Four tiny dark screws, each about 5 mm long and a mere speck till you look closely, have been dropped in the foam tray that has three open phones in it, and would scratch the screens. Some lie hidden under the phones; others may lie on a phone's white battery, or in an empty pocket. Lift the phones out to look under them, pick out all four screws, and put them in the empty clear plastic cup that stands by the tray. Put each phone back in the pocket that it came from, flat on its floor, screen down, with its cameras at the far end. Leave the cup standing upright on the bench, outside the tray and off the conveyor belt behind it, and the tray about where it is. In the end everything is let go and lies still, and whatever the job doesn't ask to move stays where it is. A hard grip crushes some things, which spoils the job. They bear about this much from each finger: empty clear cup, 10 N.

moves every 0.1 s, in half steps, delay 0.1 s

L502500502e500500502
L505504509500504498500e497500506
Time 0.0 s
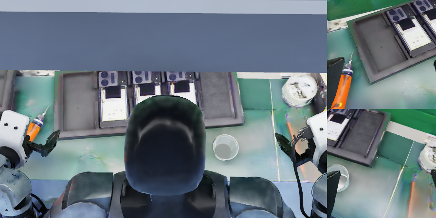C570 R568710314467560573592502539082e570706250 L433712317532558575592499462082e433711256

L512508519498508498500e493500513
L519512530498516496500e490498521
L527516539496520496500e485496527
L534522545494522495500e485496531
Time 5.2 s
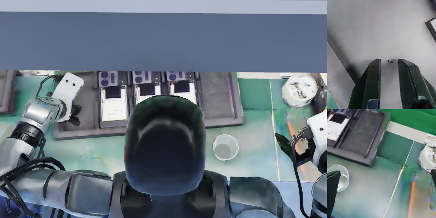C570 R568710313467560573592502539082e570706250 L442758343522590537587499450015e424698288

L500506498
L500504498
L500504498
L500504498
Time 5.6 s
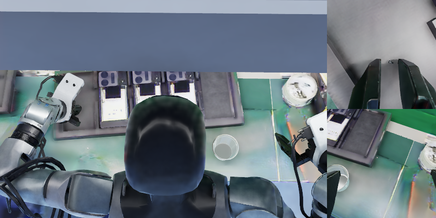C570 R568710313467560573592502539082e570706250 L442759343522590537587499450015e424698288

L500504498
hold
hold
L500502498
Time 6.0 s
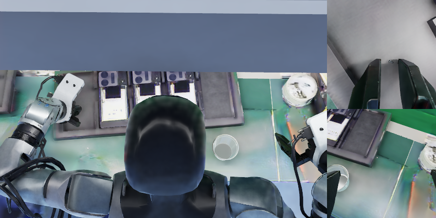C570 R568710313467560573592502539082e570706250 L442759343522590537587499450015e424699288

L500504498
L500504500
hold
L502504498
L502504498
hold
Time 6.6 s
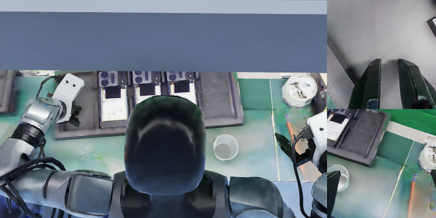C570 R568710313467560573592502539082e570706250 L442759343522590537586499450015e424699288

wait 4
L502504498
L502504498498500500485
L502502498498500500485
L496502502500498504495
L496502502
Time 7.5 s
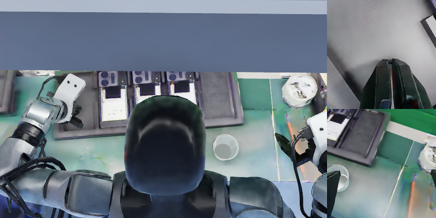C570 R568710313467560573592502539082e570706250 L443759343524590535586497449003e424699288

L496502502
L494502501
L483462484
L473422467
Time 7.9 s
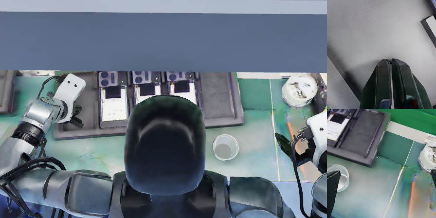C570 R568710313467560573592502539082e570706250 L442759342523591536586499449003e424698287

L485428470
L512454499505502492497
L515484507505502492497
L504492502
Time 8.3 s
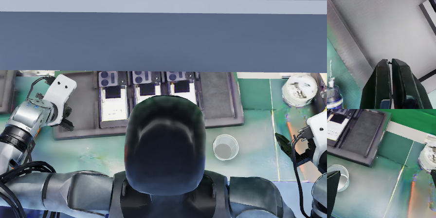C570 R568710313467560573592502539082e570706250 L439750338521591536586500450003e421690283

L502494502
L502494502
hold
hold
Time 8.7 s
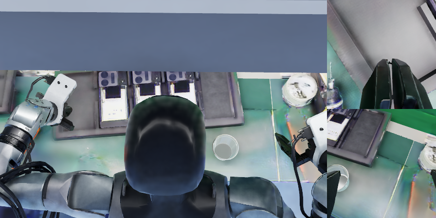C570 R568710313467560573592502539082e570706250 L439750338522591536586500449003e421690283

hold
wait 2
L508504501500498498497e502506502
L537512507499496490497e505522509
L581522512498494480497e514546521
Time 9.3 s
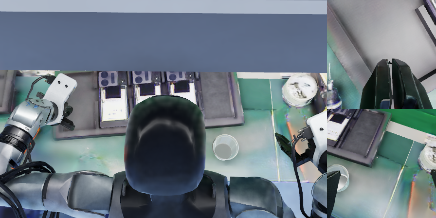C570 R568710313467560573592502539082e570706250 L440749339523590537586499450003e422691284

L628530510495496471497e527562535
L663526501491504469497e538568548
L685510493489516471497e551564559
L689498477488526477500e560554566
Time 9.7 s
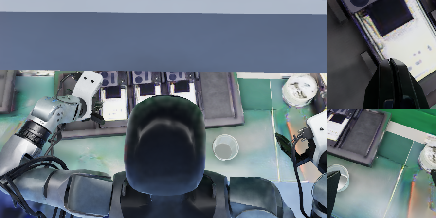C570 R568710313467560573592502539082e570706250 L463752343538585537585484450000e426701290

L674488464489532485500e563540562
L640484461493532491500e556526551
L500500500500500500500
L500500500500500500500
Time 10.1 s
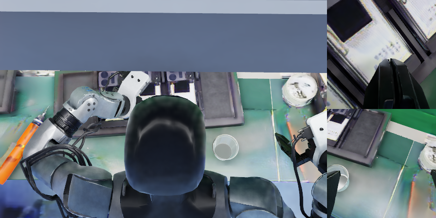C570 R568710313467560573592502539082e570706250 L490750340551582527575473439000e436707300

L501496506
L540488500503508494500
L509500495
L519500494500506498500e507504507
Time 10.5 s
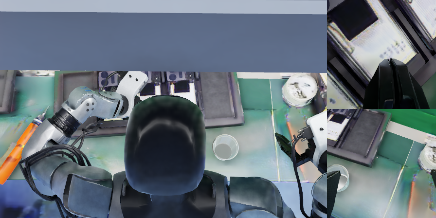C570 R568710313467560573592502539082e570706250 L488750341549582529576475440000e436707300

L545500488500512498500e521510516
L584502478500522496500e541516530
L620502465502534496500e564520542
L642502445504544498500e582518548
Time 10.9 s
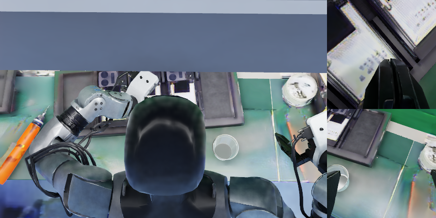C570 R568710314467560573592502539082e570706250 L497750339553581525571474434000e440709303

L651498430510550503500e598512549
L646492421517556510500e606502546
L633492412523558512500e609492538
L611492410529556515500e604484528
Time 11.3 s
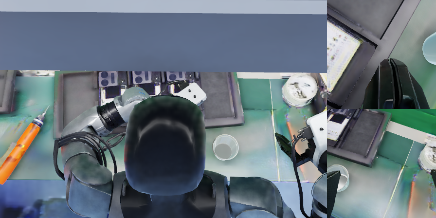C570 R568710314467560573592502539082e570706250 L524748327559580513548479415000e456711311

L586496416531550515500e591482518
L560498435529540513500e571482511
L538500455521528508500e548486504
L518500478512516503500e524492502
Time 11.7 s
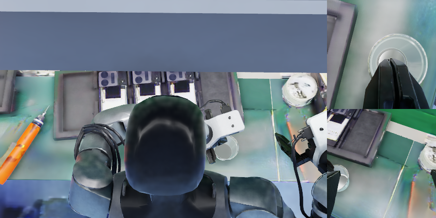C570 R568710314467560573592502539082e570706250 L538746315556582510523495403000e471708314

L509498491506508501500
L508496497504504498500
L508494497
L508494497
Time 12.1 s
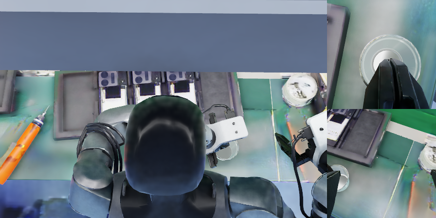C570 R568710314467560573592502539082e570706250 L539747313556583510520498402000e473708315

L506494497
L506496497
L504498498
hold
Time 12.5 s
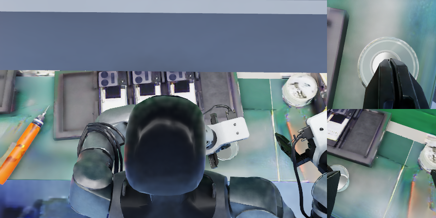C570 R568710314467560573592502539082e570706250 L540746313556582510519499402000e473707315

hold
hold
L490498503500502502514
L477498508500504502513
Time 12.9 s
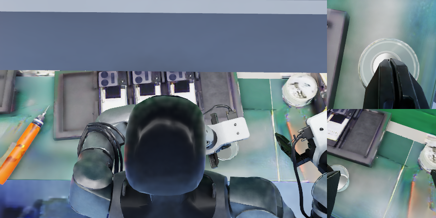C570 R568710314467560573592502539082e570706250 L540746313556582510519500402001e473707315

L469496509500506504510
L469494509500508502500
L471494509500508502500
L469496509500508502500
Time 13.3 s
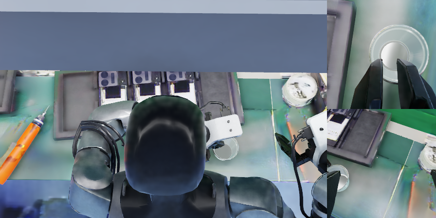C570 R568710314467560573592502539082e570706250 L535746315555583509515500401012e469706316

L471496511500506502500
L471496511500506502500
L471496513500506502500
L469496513502508502500
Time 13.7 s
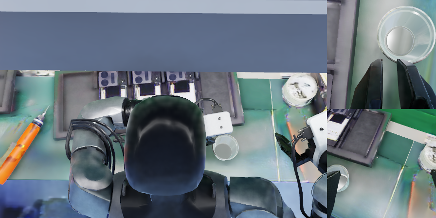C570 R568710314467560573592502539082e570706250 L529745316554584506511500401012e464704317

L469494513502508502500
L469496513502506504500
L469498511500506504500
L469498511500506504500
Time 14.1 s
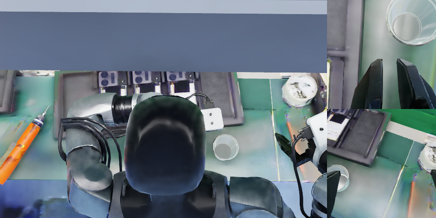C570 R568710314467560573592502539082e570706250 L524745319553585504507501400012e459701318

L469498513500506502500
L471498513502506502500
L468498515502506502500
L469498513502506502500
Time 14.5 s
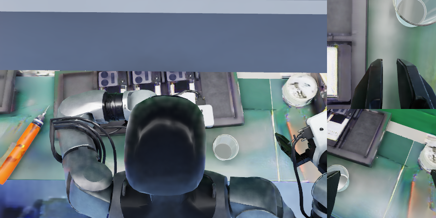C570 R568710314467560573592502539082e570706250 L518744321552586502503500400012e454698318

L467498513502506502500
L469498513502508502500
L471498513500506502500
L470500515502506504500
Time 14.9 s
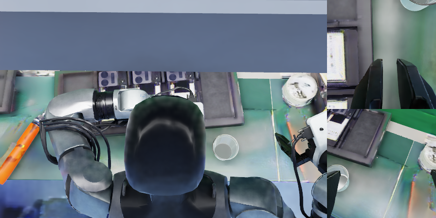C570 R568710314467560573592502539082e570706250 L512744323550586500499501400012e449695318

L469500513500506504500
L469500513502506502500
L467500513502506502500
L467500513502506502500
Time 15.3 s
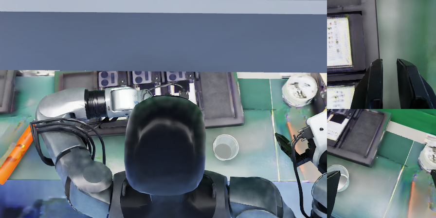C570 R568710314467560573592502539082e570706250 L507744324549587498495500400012e445692317

L466500515502506502500
L468502515502506502500
L468502515502506502500
L468502515502506504500
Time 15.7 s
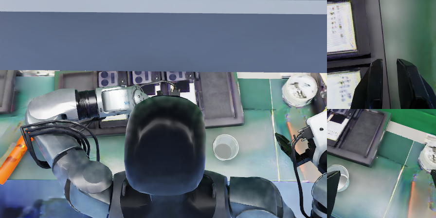C570 R568710314467560573592502539082e570706250 L502744326548588496491501400012e441690315

L464502517
L464502515502504504500
L462504515502504504500
L464504515502506504500
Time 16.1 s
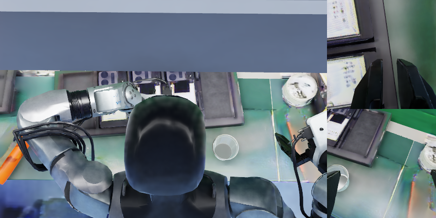C570 R568710314467560573592502539082e570706250 L497744328546589495487501401012e438688313

L466502517
L466502517502504502500
L464504515502504502500
L462506515502506504500
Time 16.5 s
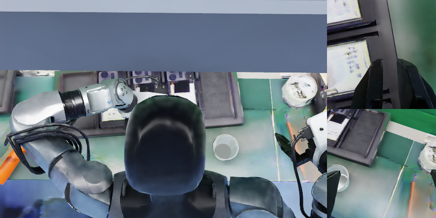C570 R568710314467560573592502539082e570706250 L491745329545589493483501401012e435686311

L463506513502506504500
L463508513502504504500
L461506514502504504500
L463506513
